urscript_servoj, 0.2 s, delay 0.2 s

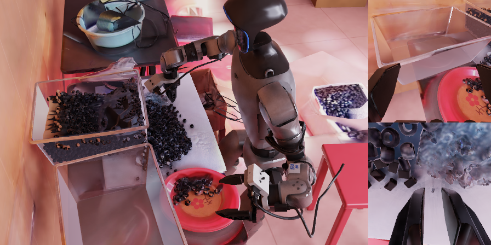R joints -18 -53 10 8 6 75 48, 177 -326 15, -1 0 -100, 26 -97 -1, 17. L joints 9 19 77 -39 -16 50 -82, 165 281 209, 90 -35 -25, -34 -94 6, 82. Camera 371 839 978, -15 -72 -68, -98 20 0
servoj([-0.3188, -0.9170, 0.1709, 0.1403, 0.1087, 1.3124, 0.8413]) # right
rq_move(202) # right
servoj([0.1622, 0.3296, 1.3477, -0.6836, -0.2814, 0.8743, -1.4382]) # left
rq_move(0) # left

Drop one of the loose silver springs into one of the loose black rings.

servoj([-0.3044, -0.9045, 0.1672, 0.1603, 0.1058, 1.2862, 0.8322]) # right
rq_move(205) # right
